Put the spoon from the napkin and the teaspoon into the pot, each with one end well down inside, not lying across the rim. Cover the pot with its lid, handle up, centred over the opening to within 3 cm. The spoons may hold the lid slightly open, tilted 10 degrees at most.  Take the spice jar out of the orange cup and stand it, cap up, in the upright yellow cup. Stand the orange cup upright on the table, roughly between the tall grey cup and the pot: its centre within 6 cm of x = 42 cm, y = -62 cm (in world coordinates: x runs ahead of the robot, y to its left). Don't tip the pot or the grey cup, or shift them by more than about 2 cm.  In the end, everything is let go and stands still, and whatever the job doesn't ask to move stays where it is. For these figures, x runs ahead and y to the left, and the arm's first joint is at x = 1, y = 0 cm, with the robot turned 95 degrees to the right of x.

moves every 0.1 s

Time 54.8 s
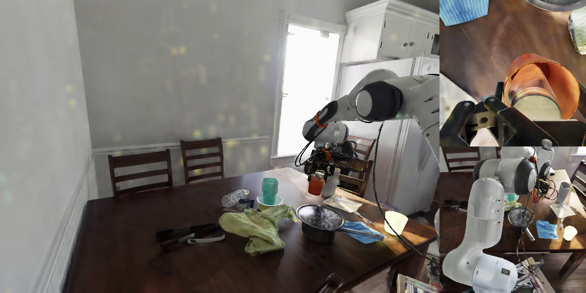C514 R627609510496600501400496503077e621501396

R508564533499499497490
R500559527500498497490
R497553522501498497490
R496540518
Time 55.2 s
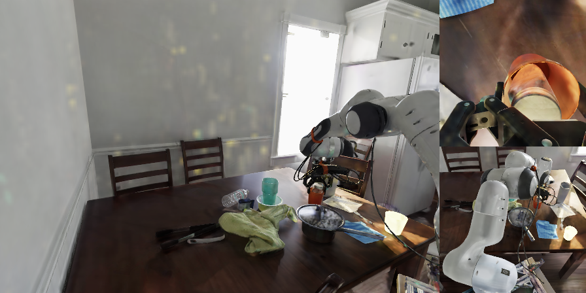C514 R629627513499600499400499502077e621513404

R495530516
R495521515
R495516514
R494511513
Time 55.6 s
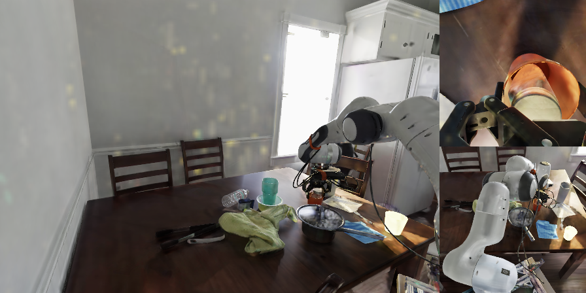C514 R629633514501600499400501502077e620517406

R494508512
R494505512
R494504511
R494503510
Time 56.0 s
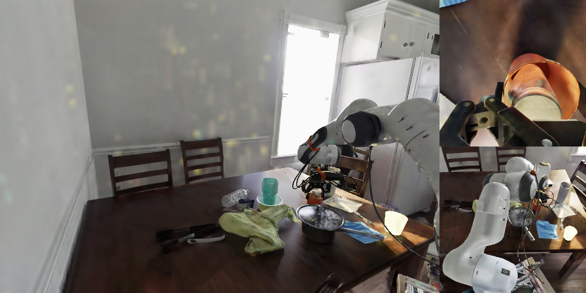C514 R629634515501600500400501501077e620519406

R495502507
R496501504
R497500502
R498499499
